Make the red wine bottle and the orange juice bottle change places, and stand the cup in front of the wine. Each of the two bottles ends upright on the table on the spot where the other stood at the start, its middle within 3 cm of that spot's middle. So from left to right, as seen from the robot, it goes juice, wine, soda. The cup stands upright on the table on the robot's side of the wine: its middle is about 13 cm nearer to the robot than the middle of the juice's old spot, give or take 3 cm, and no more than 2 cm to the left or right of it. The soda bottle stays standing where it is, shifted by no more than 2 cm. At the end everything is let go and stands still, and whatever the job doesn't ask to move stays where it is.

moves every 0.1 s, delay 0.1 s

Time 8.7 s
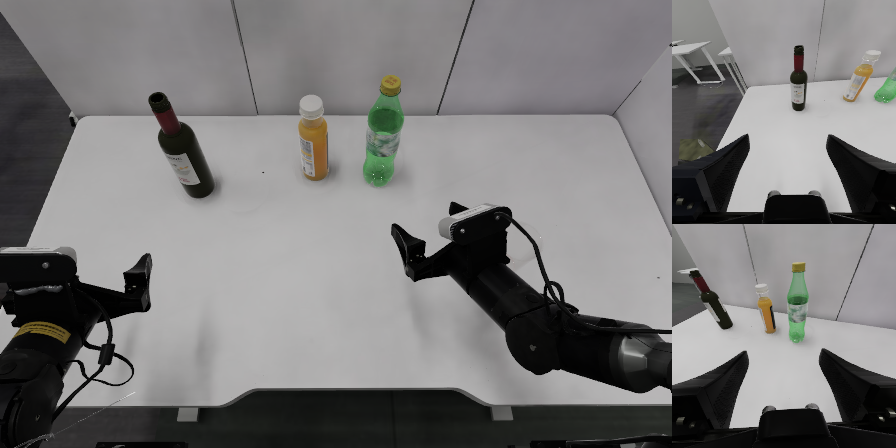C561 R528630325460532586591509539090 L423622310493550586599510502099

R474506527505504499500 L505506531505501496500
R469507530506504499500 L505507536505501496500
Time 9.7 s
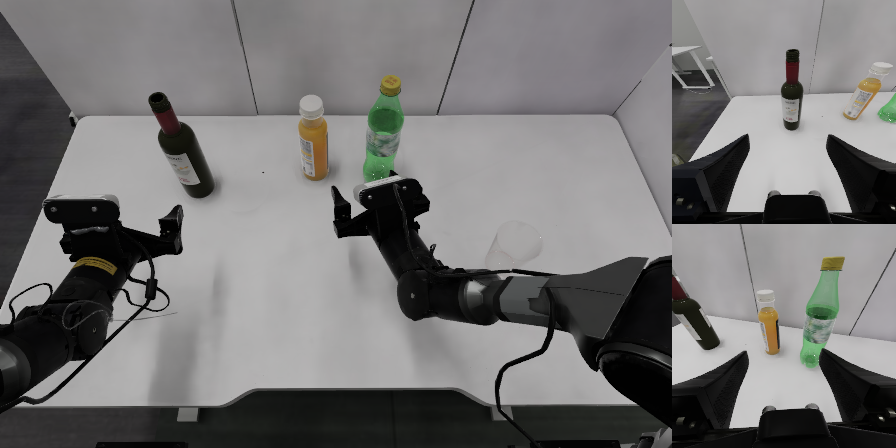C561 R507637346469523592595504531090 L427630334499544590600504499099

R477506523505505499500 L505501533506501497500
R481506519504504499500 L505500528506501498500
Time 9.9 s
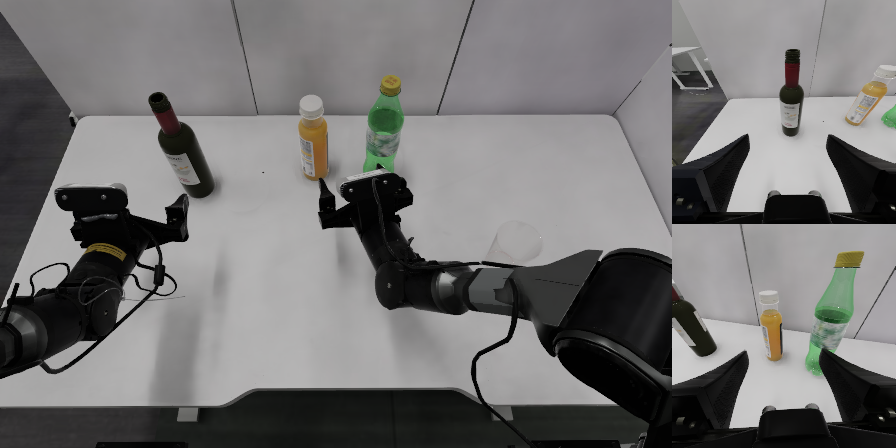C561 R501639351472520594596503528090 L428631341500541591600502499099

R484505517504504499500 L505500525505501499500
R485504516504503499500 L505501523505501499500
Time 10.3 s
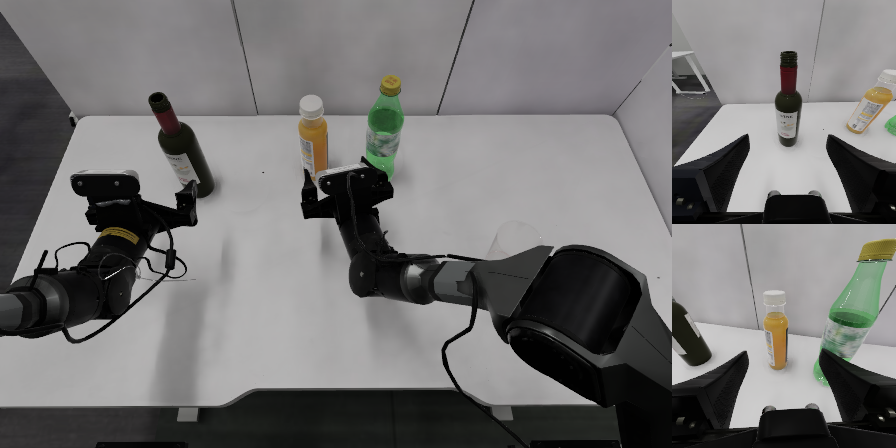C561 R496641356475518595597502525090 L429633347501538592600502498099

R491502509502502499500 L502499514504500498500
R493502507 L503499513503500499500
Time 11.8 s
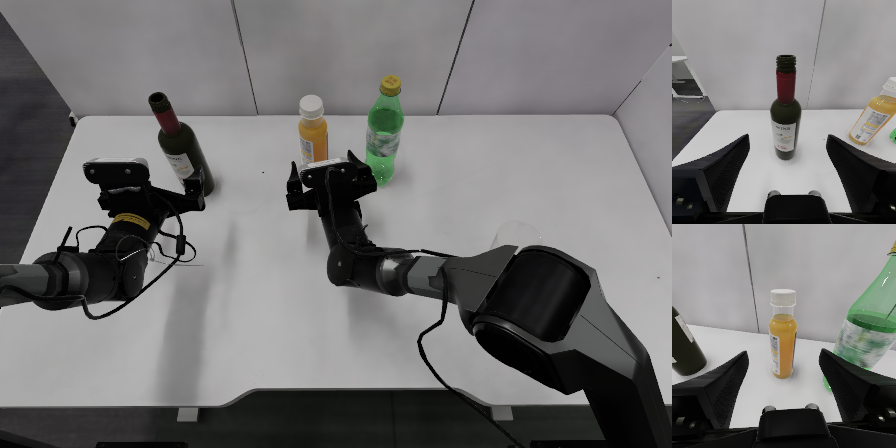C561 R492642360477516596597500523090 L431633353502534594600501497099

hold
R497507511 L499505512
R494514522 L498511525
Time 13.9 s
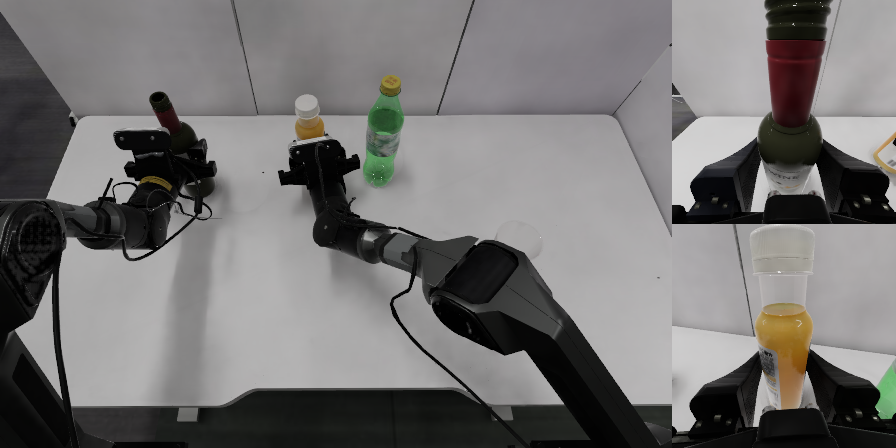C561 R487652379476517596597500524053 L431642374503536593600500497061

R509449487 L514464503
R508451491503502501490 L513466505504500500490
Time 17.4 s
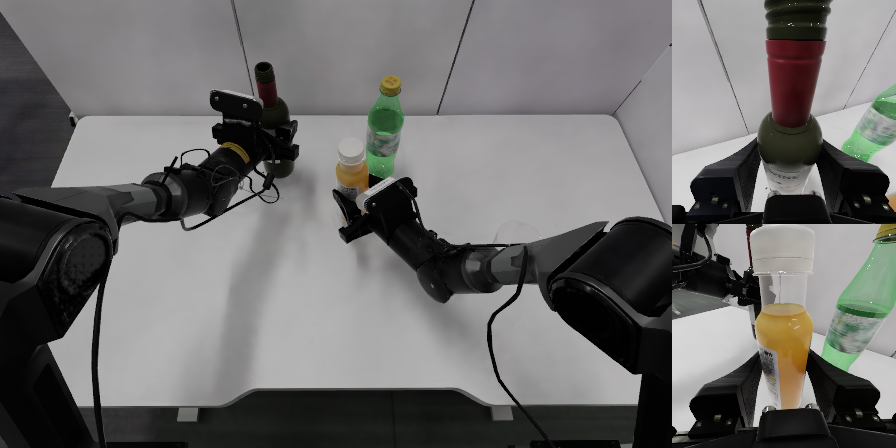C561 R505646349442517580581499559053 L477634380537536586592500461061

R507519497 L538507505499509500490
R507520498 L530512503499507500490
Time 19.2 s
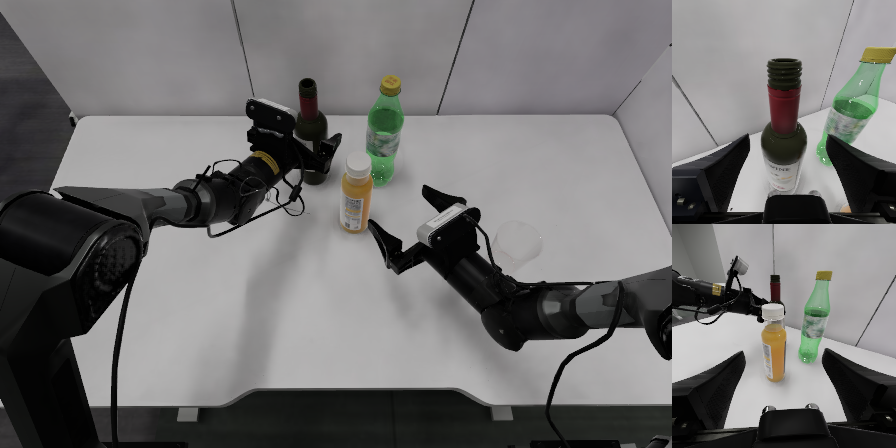C561 R526635331446516582583500555098 L488633374547530583587500451098

R549513479488510493500 L486506466496501502500
R549514479487511493500 L489511464496502502500
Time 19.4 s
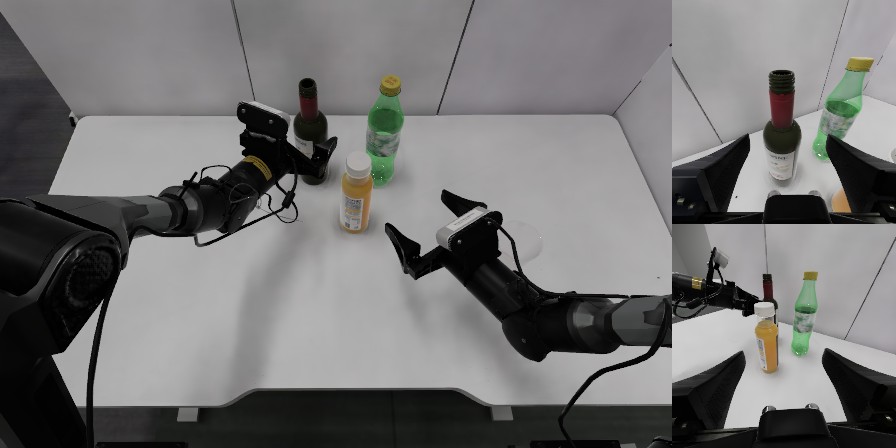C561 R532634328450520584586500551098 L486630370547530583587500451098

R549514479487511493500 L492515463497503502500
R549516479487511493500 L496520460497504502500
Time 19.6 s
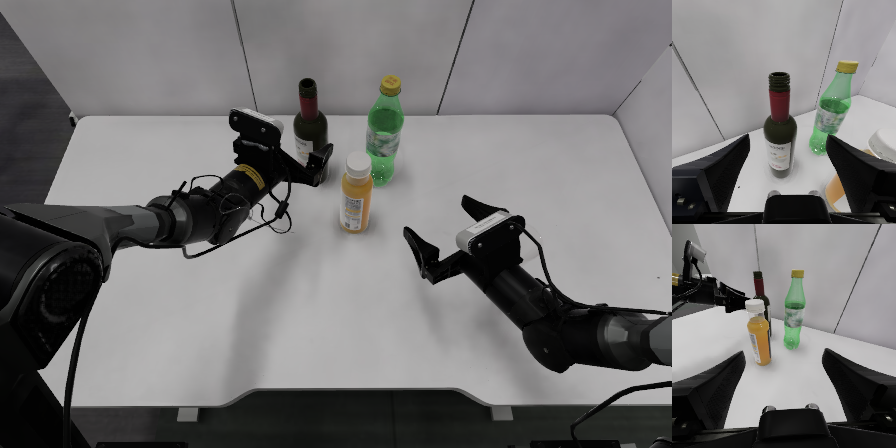C561 R539633325455524586588500547098 L485630364548529583587499450098

R550517479487511493500 L500522458498505501500
R549517478487511493500 L504524456498507501500
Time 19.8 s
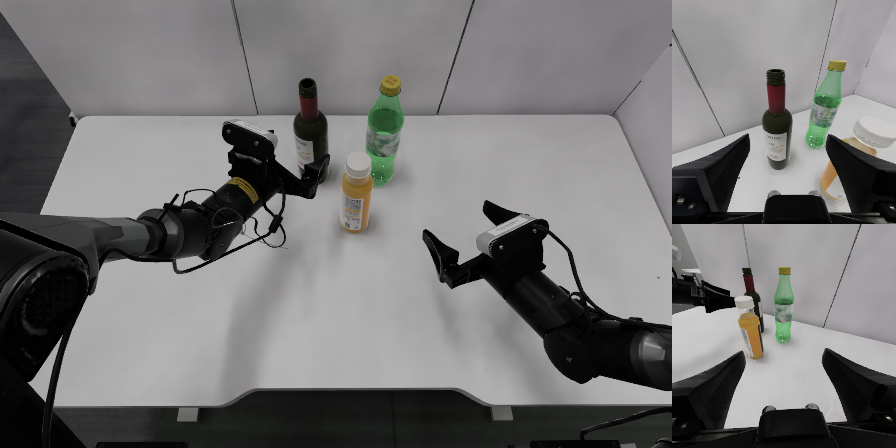C561 R548632322461528588591500540098 L484631357551527582585499448098

R548520477487512494500 L513525457497507502500
R547523476486512495500 L518526458497507502500
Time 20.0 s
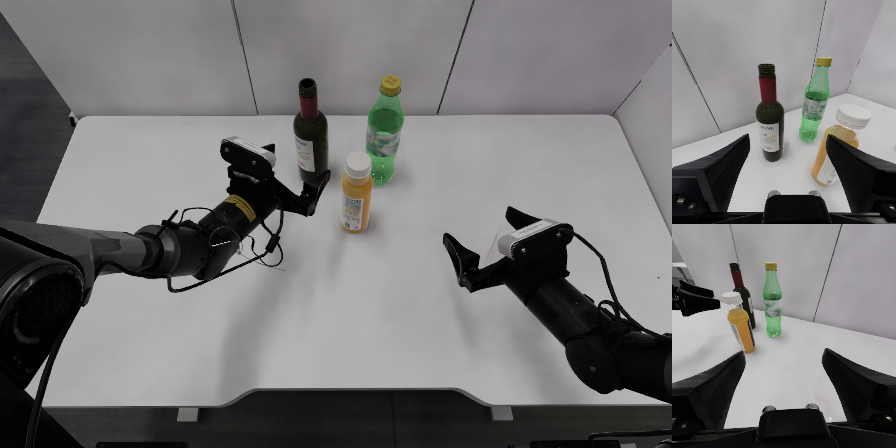C561 R553632320466531589593499537098 L486632352553526580584499445098

R545524477486512496500 L521527461497506503500
R533522481488509497500 L512524472496503503500
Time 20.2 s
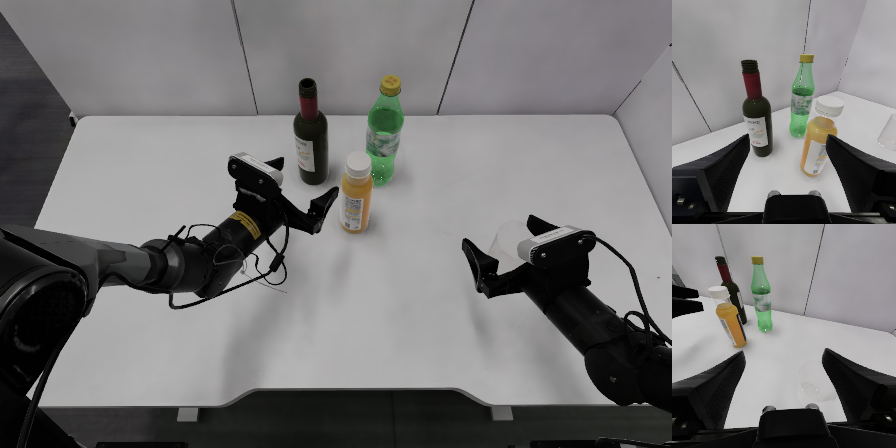C561 R560633317472535590595499530098 L490633346557525578581499441098

R525524483489507498500 L510525477496502503500
R521525484489506498500 L509527480495502503500
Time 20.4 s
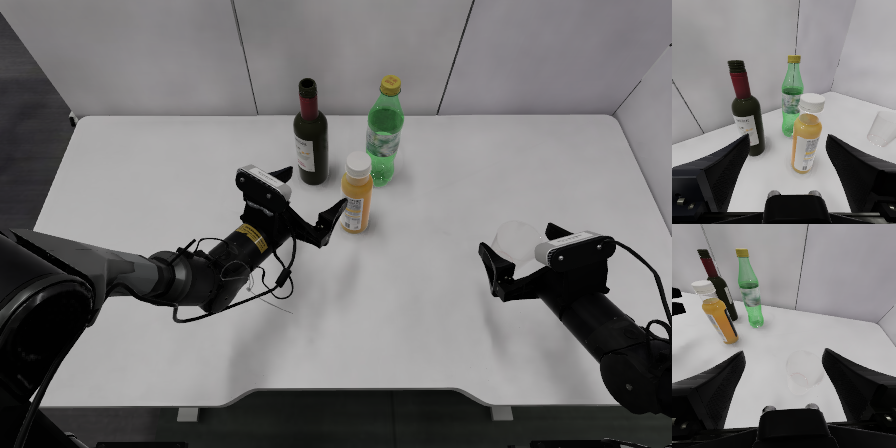C561 R565634316477538590597499525098 L493634343558523578580500440098

R520525485489506498500 L510528480494502504500
R517524485489506499500 L508527481494502504500
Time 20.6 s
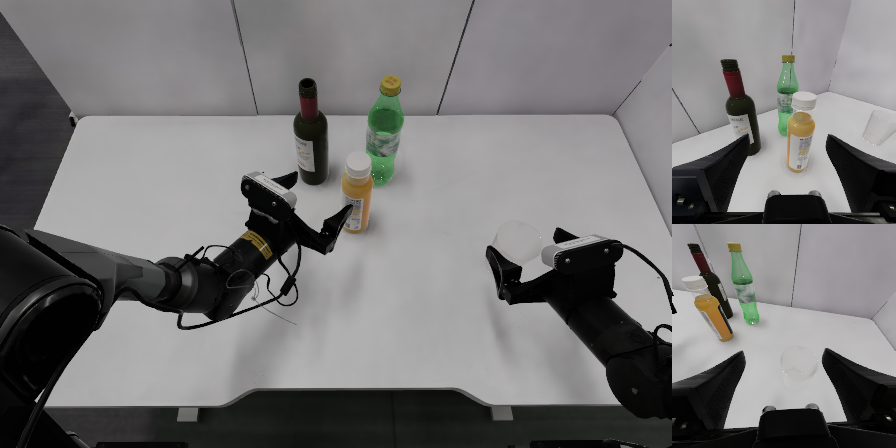C561 R567635315479539590597499523098 L495634341559523577579500439098

R514523486490505500500 L505527483494501504500
R513522487491504500500 L503526485494501504500
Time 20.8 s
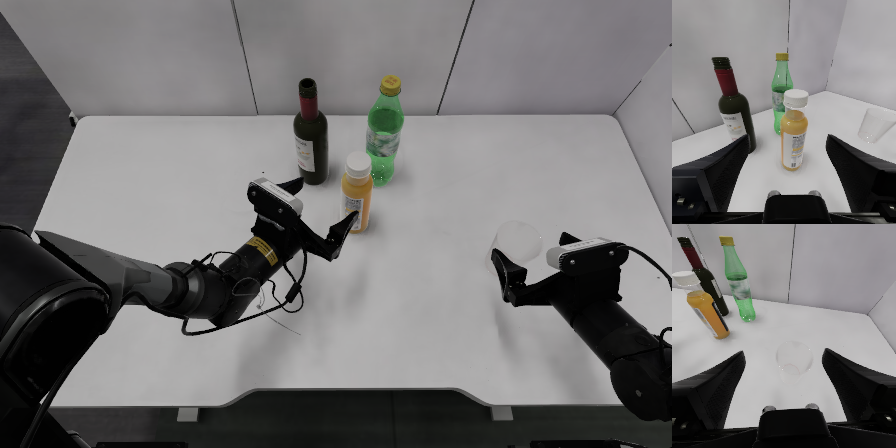C561 R569636314481541589598499521098 L497635339560523577579500438098

R512521487491504500500 L502526486494501504500
R510520487491503500500 L502525487494501505500
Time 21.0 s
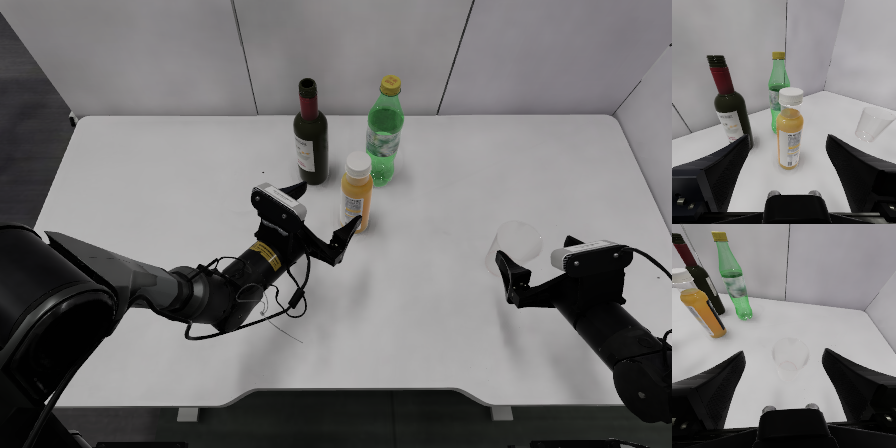C561 R570636313483542589598500519098 L498636338560523576578500438098

R510520487491503500500 L502525487494501505500
R510520487491504500500 L501525487494501505500
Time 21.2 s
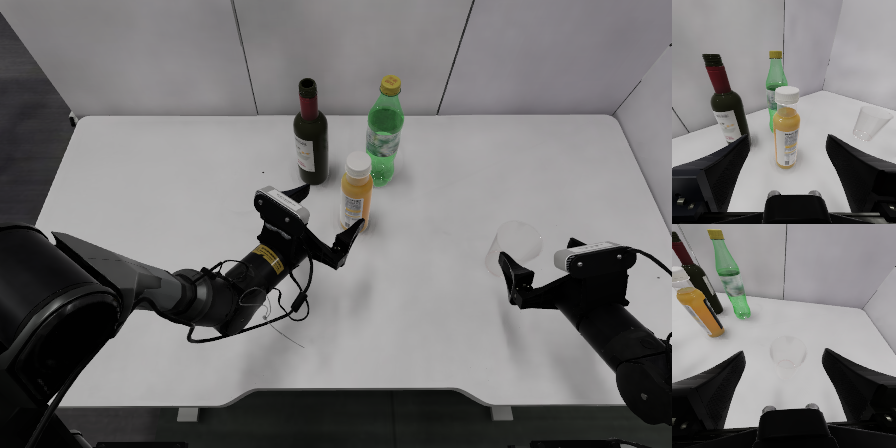C561 R572637313484543589598500518098 L499636336561523576578500438098

R507519488492503500500 L499525489494501504500
R506518489492502500500 L497524491494500504500
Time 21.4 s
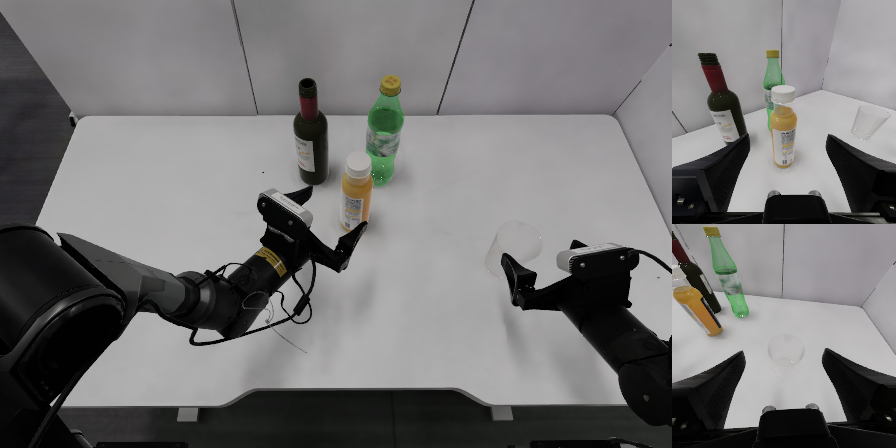C561 R572637312484543589598500517098 L500637336561523576578500437098

R505518490493502500500 L496523492494500504500
R504517490493502500500 L496522492494500505500
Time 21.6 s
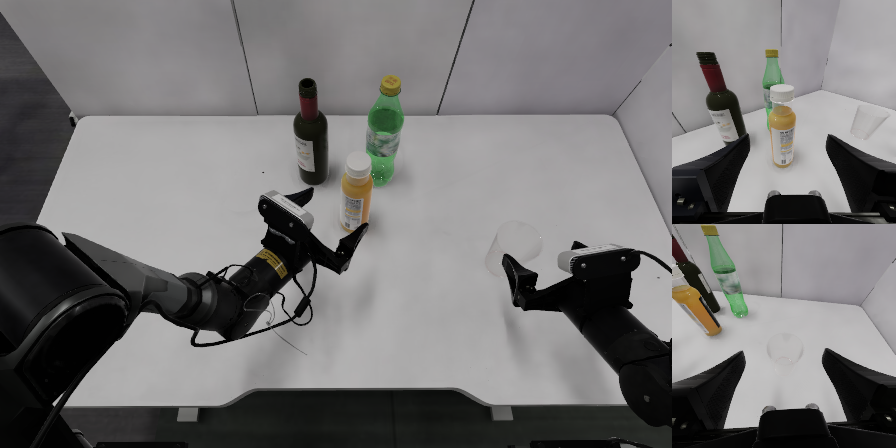C561 R573637312485544589599500517098 L500637336561523576578500437098

R503517490493501500500 L495522492494500505500
R503516490493501500500 L495522493494500505500
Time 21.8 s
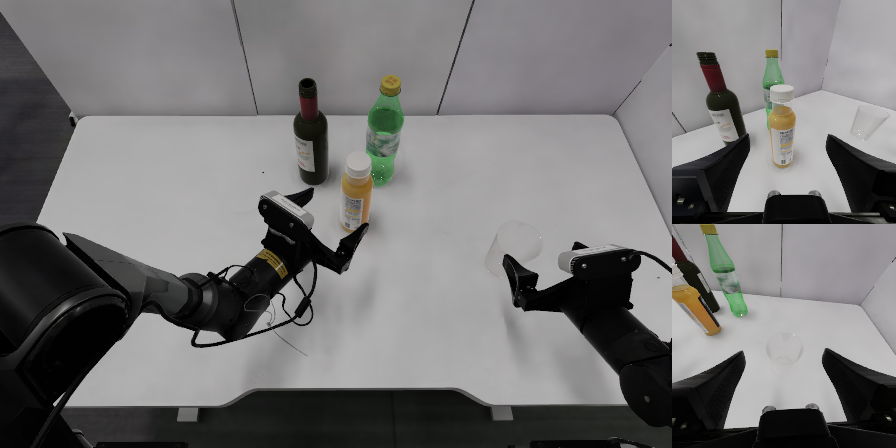C561 R573638312485545588599500517098 L499638335561524576578500437098

R502514492494501500500 L496519494494500504500
R501510494495501499500 L498513496496500503500
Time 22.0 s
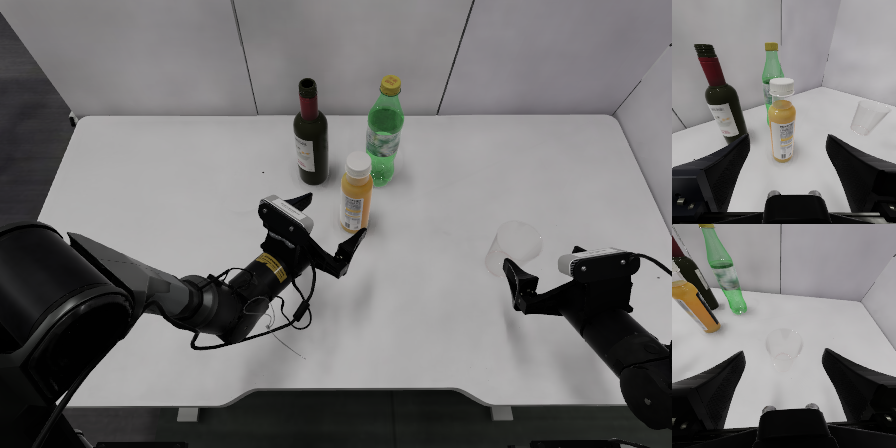C561 R573640310486547587599501516098 L499641334560527575578500437098

R501506497 L499507498497500502500
R501504499 L500503499
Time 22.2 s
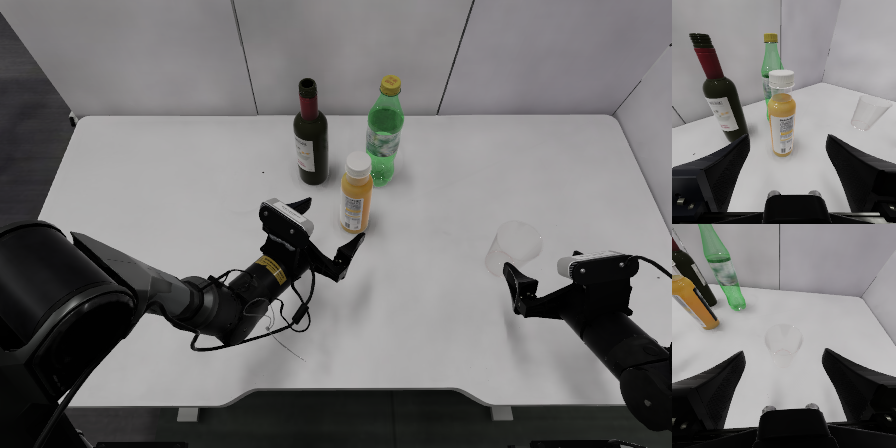C561 R574641310487549586599501515098 L499642334560529575578500437098

hold
hold
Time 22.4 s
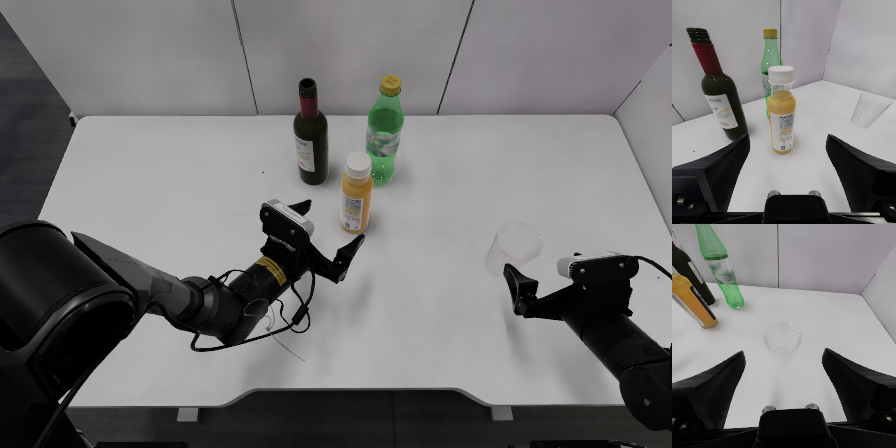C561 R574641310487549586599501515098 L498643334560530574578500437098

hold
hold
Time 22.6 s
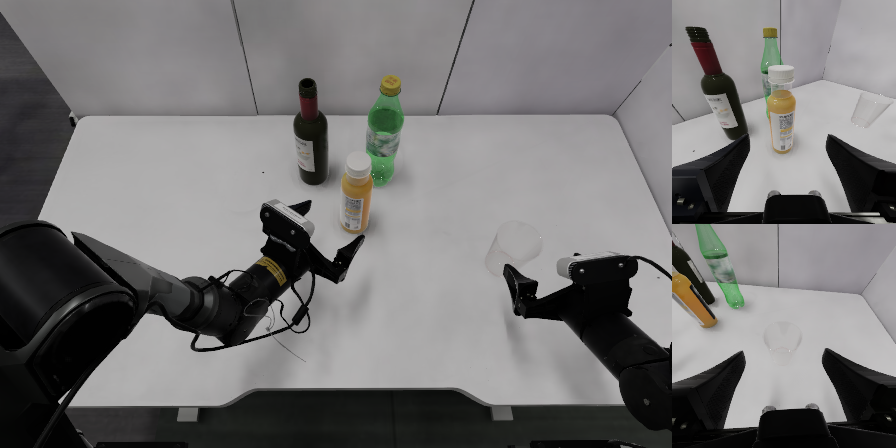C561 R574641310487549586599501515098 L499643334560530574578500437098

hold
hold
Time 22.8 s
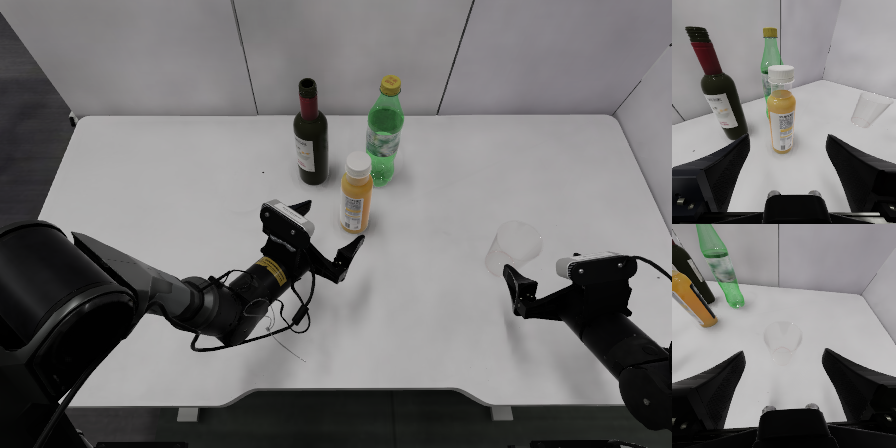C561 R574641310487549586599501515098 L499643334560530574578500437098

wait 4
R498508509 L505502512
R496517518 L510506525
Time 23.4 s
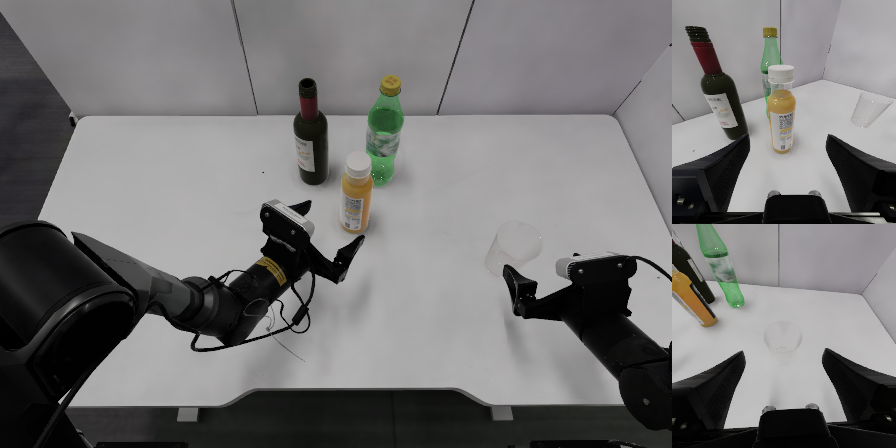C561 R574642310487550586599501515098 L499642334560530574578500437098

R495520526 L515510534
R494519531504500501500 L518514536
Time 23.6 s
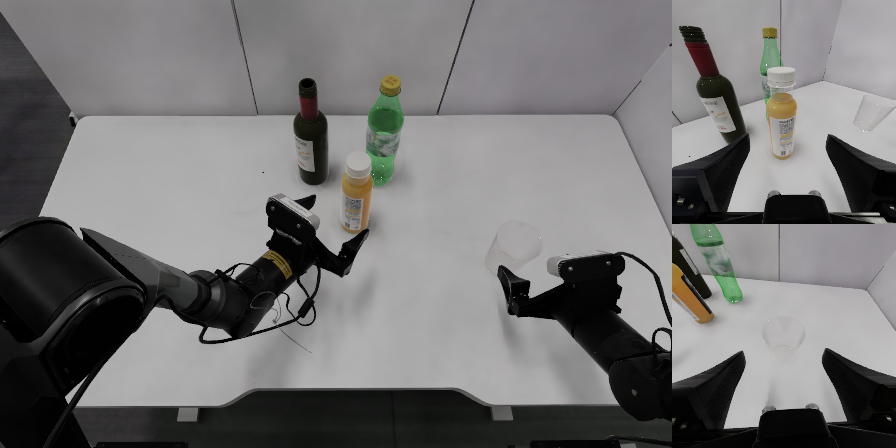C561 R573649314487553584599501515098 L503644341560529575578500438098

R494515531505500501500 L518514533
R494514529504500501500 L518514530
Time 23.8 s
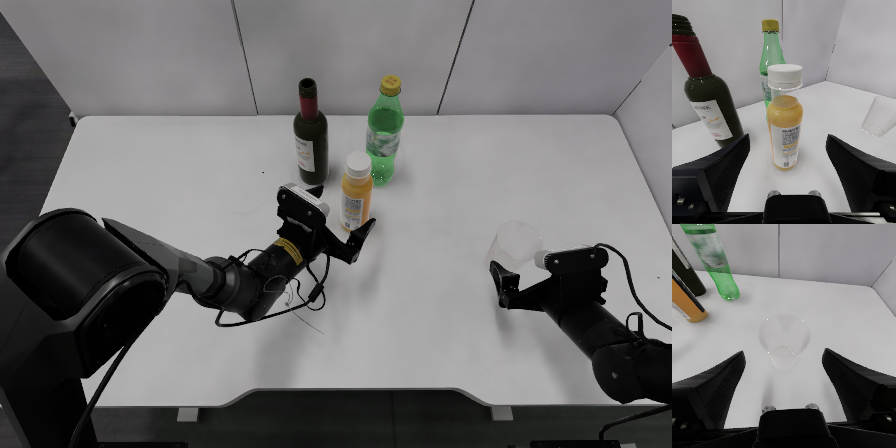C561 R572652318487552585599500515098 L505645345559529575578500438098

R495510524504500501500 L515512524
R496509520503500501500 L512511520
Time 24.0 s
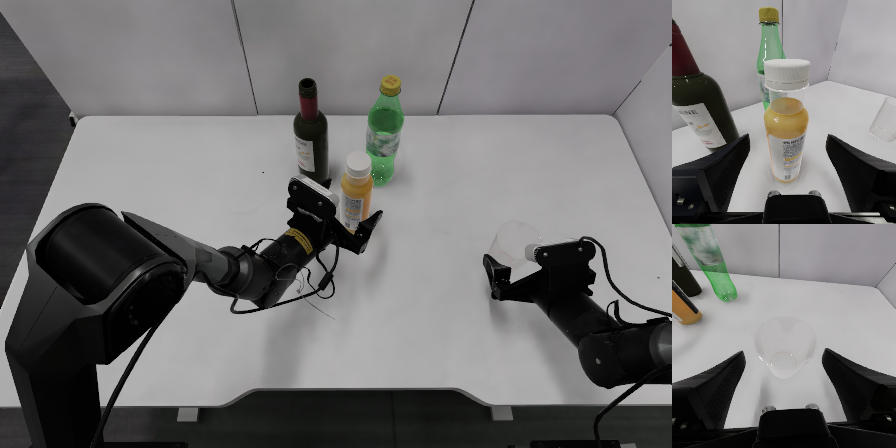C561 R572655321487551585599500515098 L508647349559530575578501438098

R498503513503500501500 L507508513
R499499508 L503505507
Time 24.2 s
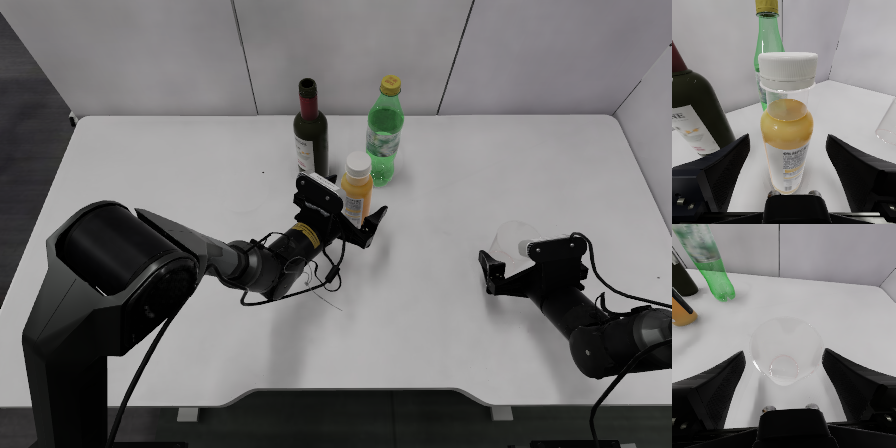C561 R571657324487551585599500515098 L510649351559530575578501438098

R499496504502500501463 L500503504500501499460
R499496504502500501463 L499502503500501499460
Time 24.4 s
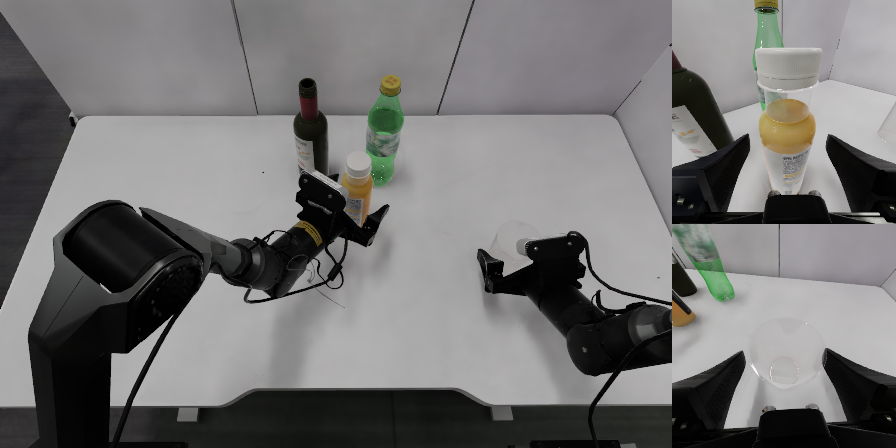C561 R571657324487551585599500515076 L510649351560530574578500437074

R499496503502500501477 L499502503500500499460
R500496503502500501493 L499501503500500499460
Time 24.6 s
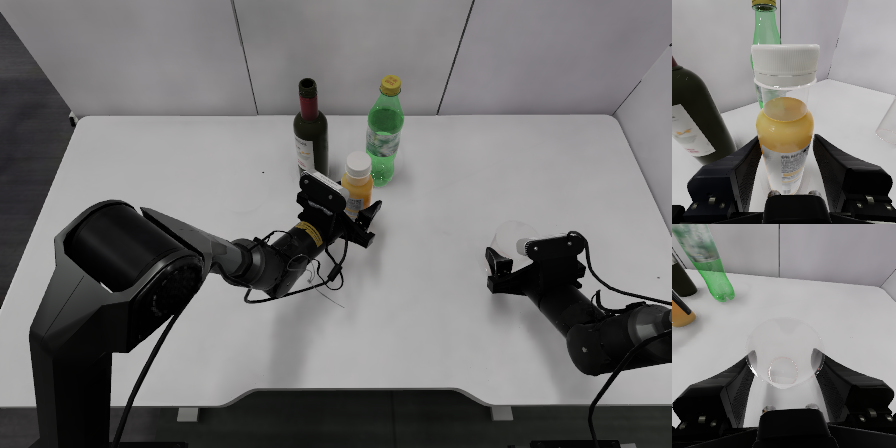C561 R571657324487550585599500515068 L510649352560530574578500437052

R500496503502500501493 L500501502500500499460
R499497502501500501493 L500501501501500500460
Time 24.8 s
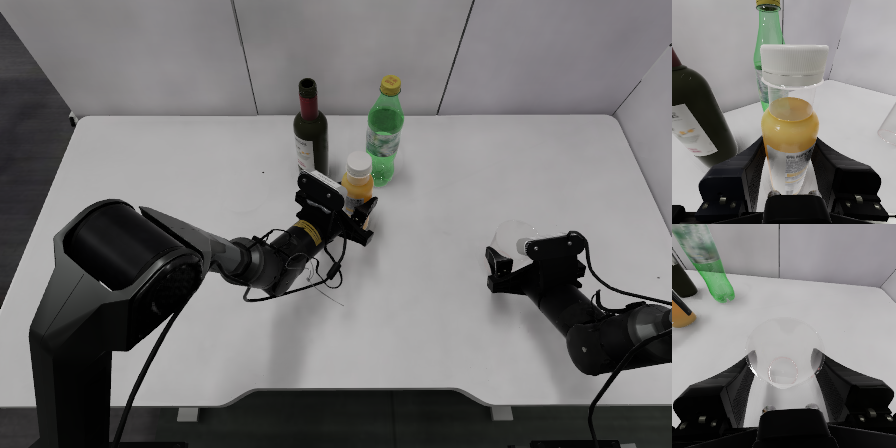C561 R571656324487550586599500515068 L510649352560530574578500437052

R499498501 L500501501501500500460
R498490501 L499491501
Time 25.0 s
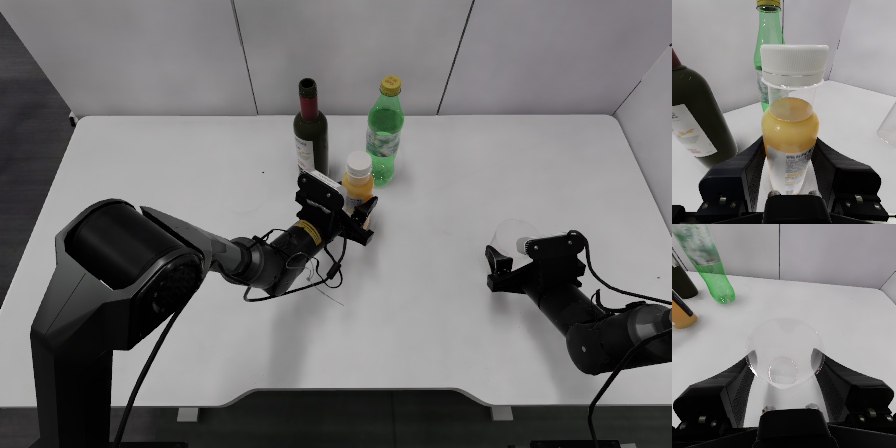C561 R571656325486549586599500515068 L510649352560529575578500437052

R496481501 L498481501
R491472502 L491465502
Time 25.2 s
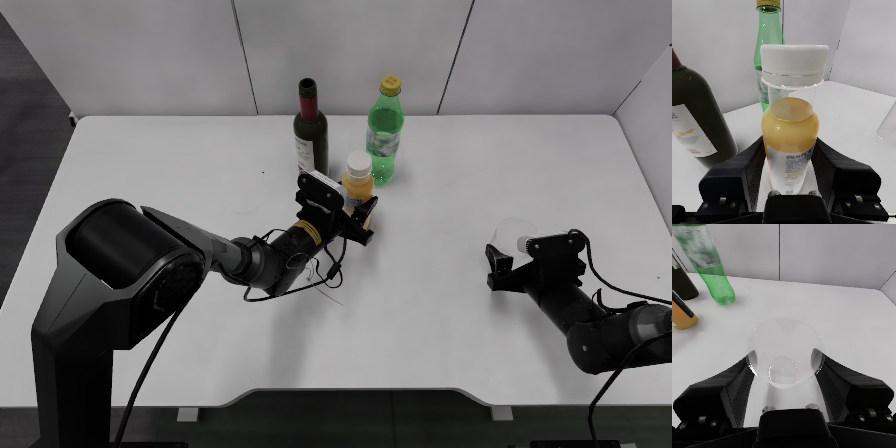C561 R571654325486549586599500516068 L510649352560531574578500437052

R486469502 L485449503
R490480501 L488452504503500498490
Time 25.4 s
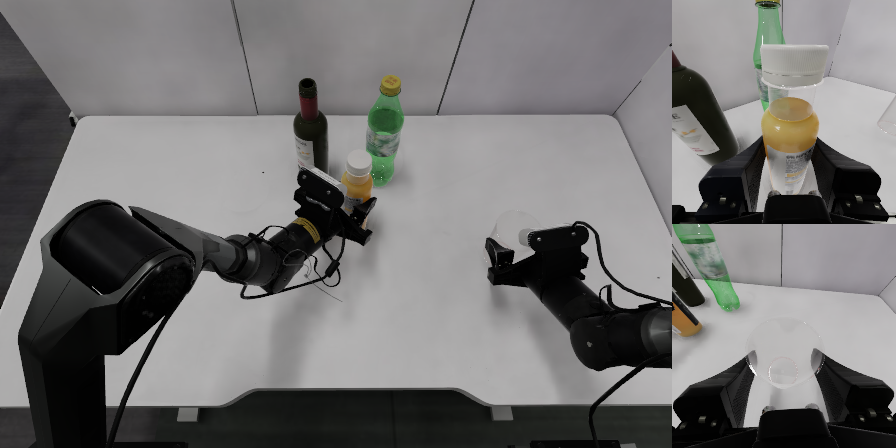C561 R568647326485548586599501516068 L507645352559535573578500437052

R496491499 L495461504504500496490
R500498498 L500474503504500496490
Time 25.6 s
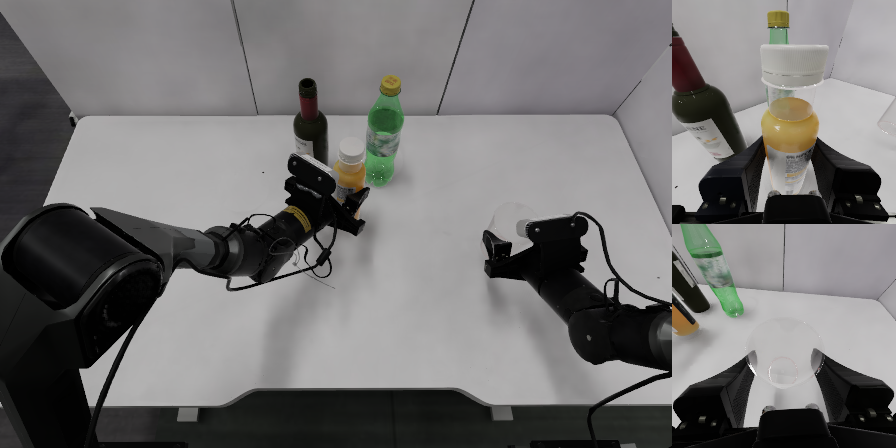C561 R567646326486549586599501515068 L505642353559535573578500438052

R500499498 L502479501504500497490
R500498499 L502478502505500497490
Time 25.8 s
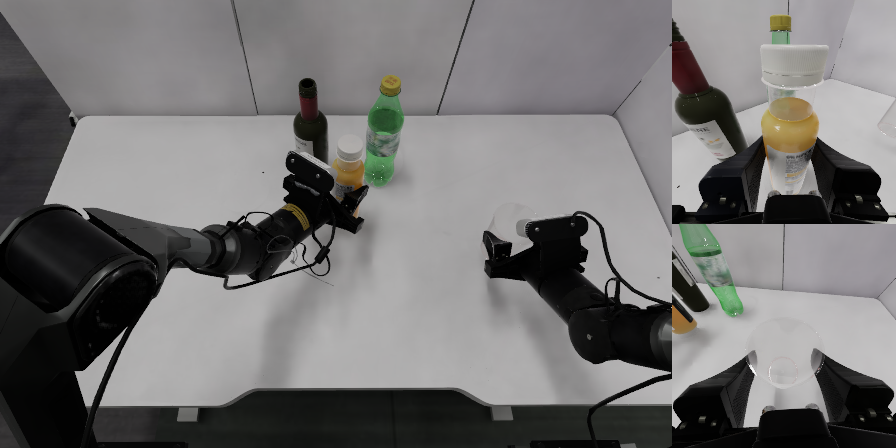C561 R567646326486549586599501515068 L505642353559536573578500437052

R500498499 L502477502505500496490
L503480502505500497490
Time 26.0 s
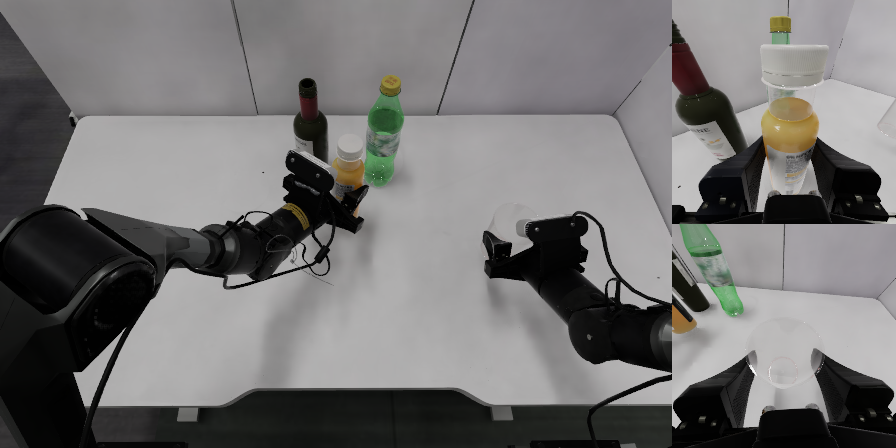C561 R567646326486549586599501515068 L505639353559534573578500437052

L502486501504500497490
L502492501502500498490
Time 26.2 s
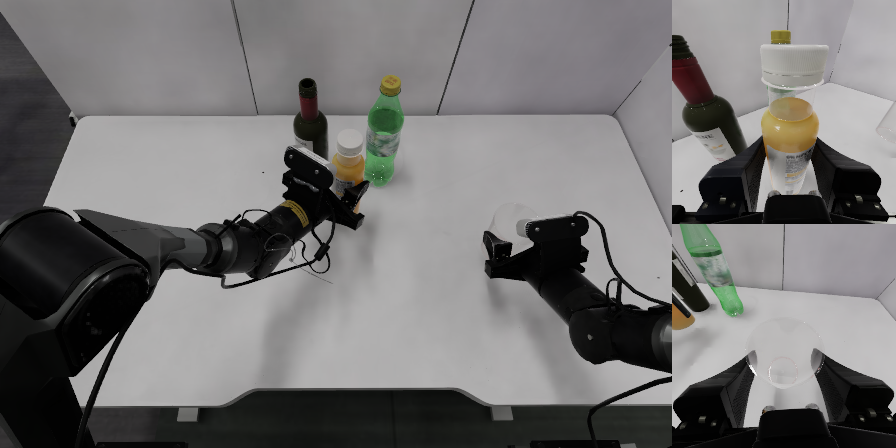C561 R567646326486549586599501515068 L506637353559532574578500437052

L502496500
L501498500
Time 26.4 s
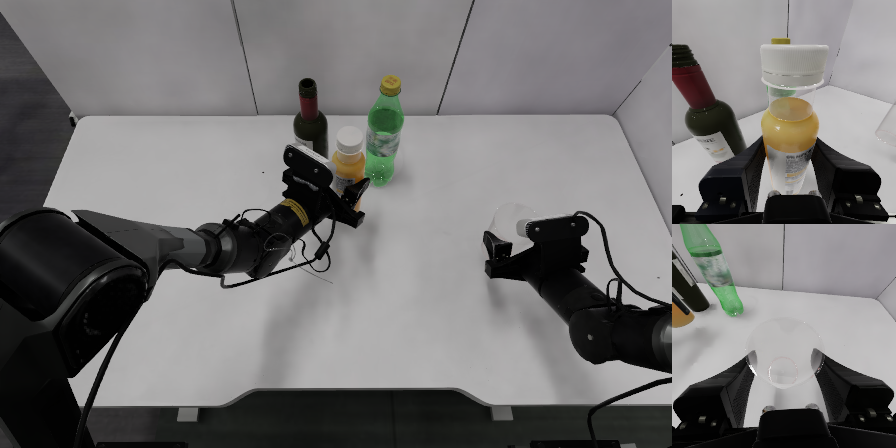C561 R567646326486549586599501515068 L506637353560531574578500437052

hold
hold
